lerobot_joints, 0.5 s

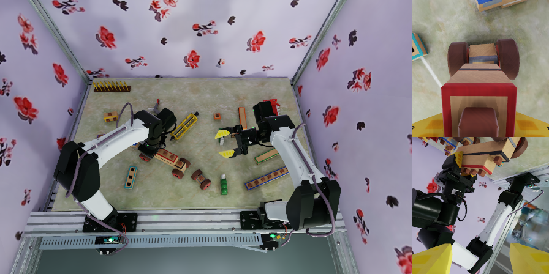R joints 9 78 64 -64 -67 75, 220 -115 236, -6 92 -38, -86 -24 -44, 48. L joints -37 99 76 -68 -14 -98, 270 153 95, 12 21 -97, 88 -48 1, 31. Camera -121 -44 912, 48 -3 -88, -2 -100 2
{"right_j1.pos": 8.6, "right_j2.pos": 77.8, "right_j3.pos": 64.2, "right_j4.pos": -63.9, "right_j5.pos": -66.9, "right_j6.pos": 74.8, "right_grip.pos": 52, "left_j1.pos": -36.6, "left_j2.pos": 99.5, "left_j3.pos": 76.4, "left_j4.pos": -68.2, "left_j5.pos": -13.9, "left_j6.pos": -97.9, "left_grip.pos": 34}

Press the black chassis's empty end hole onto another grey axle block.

{"right_j1.pos": 8.6, "right_j2.pos": 77.8, "right_j3.pos": 64.2, "right_j4.pos": -63.9, "right_j5.pos": -66.9, "right_j6.pos": 74.8, "right_grip.pos": 52, "left_j1.pos": -41.6, "left_j2.pos": 101.3, "left_j3.pos": 77.7, "left_j4.pos": -68.8, "left_j5.pos": -14.0, "left_j6.pos": -103.3, "left_grip.pos": 0}
